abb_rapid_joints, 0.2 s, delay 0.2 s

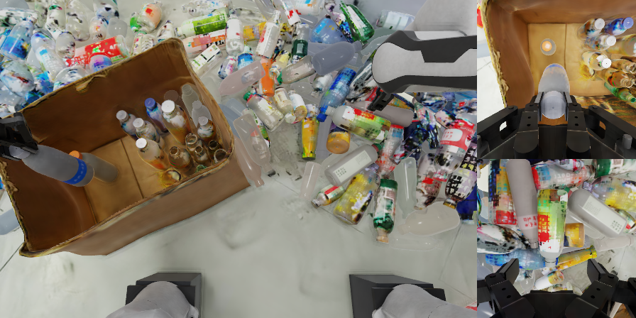R joints 20 18 -14 -127 7 144 69, 548 -250 289, 0 0 -100, -92 39 0, 85. L joints 20 -27 13 -148 6 122 -42, 330 522 462, 1 0 -100, 44 -90 1, 25. Camera 172 104 938, 29 2 -96, 1 -100 -1
T_ROB_R: MoveAbsJ [19.8,17.8,-14.3,-127.0,7.2,144.0,68.9], vmax, fine, tool0;
T_ROB_R: g_MoveTo 84.7;
T_ROB_L: MoveAbsJ [19.7,-26.6,13.0,-147.8,6.1,122.1,-42.3], vmax, fine, tool0;
T_ROB_L: g_MoveTo 25.3;

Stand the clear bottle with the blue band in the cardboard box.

T_ROB_R: MoveAbsJ [16.3,31.6,-10.1,-125.0,12.6,155.2,67.5], vmax, fine, tool0;
T_ROB_R: g_MoveTo 84.9;
T_ROB_L: MoveAbsJ [19.2,-9.7,16.0,-159.2,4.5,151.3,-39.1], vmax, fine, tool0;
T_ROB_L: g_MoveTo 0.0;
